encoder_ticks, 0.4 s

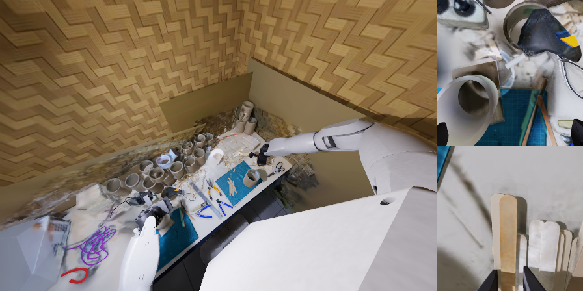R joints -35 -65 91 70 -55 -32 21, 356 -520 16, -6 9 -99, 53 -84 -11, 18. L joints -9 33 -21 -116 78 54 -59, 442 213 229, 42 0 -91, 0 -100 0, 89. Torso joints -132. Base. Head -35 55. Camera 184 14 944, 46 -33 -82, -58 -81 0
1647,1310,3080,2849,1423,1684,2288,18,1948,2419,1810,729,2931,2664,1373,89,-132,0,0,2048,1647,2679

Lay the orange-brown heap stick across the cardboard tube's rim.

1647,1310,3080,2849,1424,1684,2287,6,1948,2419,1810,729,2931,2664,1373,89,-132,0,0,2048,1647,2681
